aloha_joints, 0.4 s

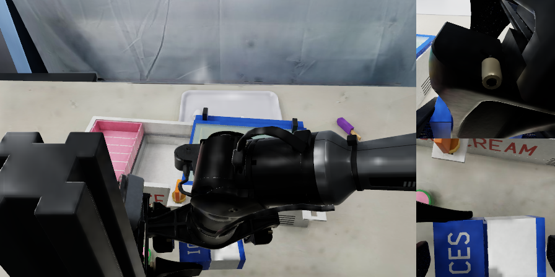R joints 73 84 -55 -20 56 75, 143 -40 141, 34 7 -94, 14 -99 -3, 99. L joints -45 95 -15 43 -62 -10, 136 -13 123, 14 -95 -29, -99 -13 -3, 63. Camera -157 -48 592, 75 2 -66, 3 -100 0
[-0.786, 1.662, -0.263, 0.751, -1.084, -0.181, 0.63, 1.277, 1.467, -0.957, -0.340, 0.984, 1.315, 0.99]

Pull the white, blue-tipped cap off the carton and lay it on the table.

[-0.785, 1.669, -0.262, 0.747, -1.110, -0.175, 0.23, 1.142, 1.290, -0.914, -0.153, 0.941, 0.862, 0.86]
